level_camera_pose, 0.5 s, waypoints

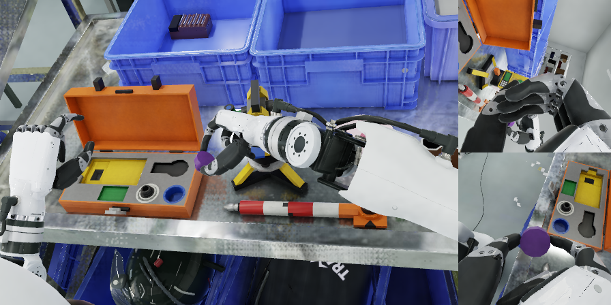R -144 534 488, -74 67 -5, -11 -5 99, 30, tips 14 100 191, 12 159 201, -3 112 149, -21 118 147, -39 122 154. L -339 500 552, 77 19 61, -4 -94 34, 40, tips 74 104 182, 67 169 187, 66 116 142, 83 113 134, 100 129 128. Camera 721, -14 72 67, 98 19 0
R464634372426567495489495599030t500500500i500500500m500500500r500500500l500500500 L415625388577519561496406534040t500500500i500500500m500500500r500500500l500500500

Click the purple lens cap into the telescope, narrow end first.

R492628378401514499499498600000 L415625388577519561496406534046
